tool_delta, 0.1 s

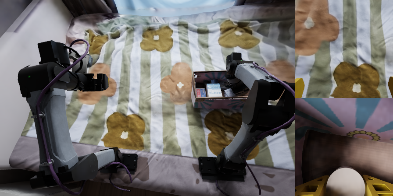R 424 706 362, 58 81 0, 11 -7 -99, 33. L -275 453 294, 2 88 48, 100 0 -4, 93. Camera 792, -10 90 43, 99 11 0

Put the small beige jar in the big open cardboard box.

R502506507497503500496 L500500500
